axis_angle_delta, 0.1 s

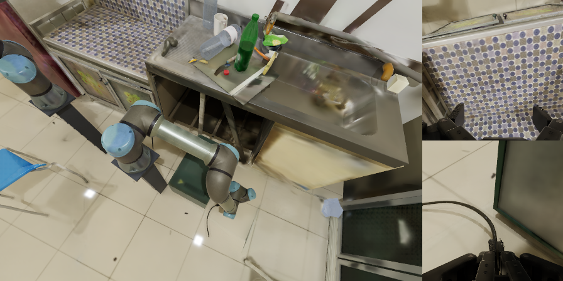R 138 -788 78, -46 44 -77, 68 74 2, 5. L 377 361 1048, 45 -1 -89, 2 100 0, 88. Camera -84 -713 1447, 43 18 -89, 54 -84 9

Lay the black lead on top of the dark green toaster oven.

right position: 1.4 0.0 6.2; rotation: -0.96 -0.26 -0.11 4.4; gripper: 0.0
